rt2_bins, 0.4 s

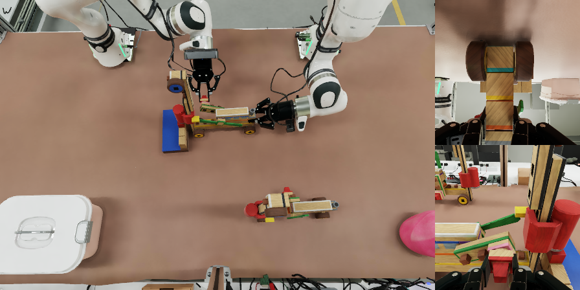R 340 -41 151, 88 3 -48, 6 -100 3, 31. L 394 147 96, 5 -96 -26, 100 5 1, 32. Camera 830 28 933, -35 -2 -94, 0 100 -2

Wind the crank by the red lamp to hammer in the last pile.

0 128 128 128 128 128 128 254 128 128 128 128 128 128 254
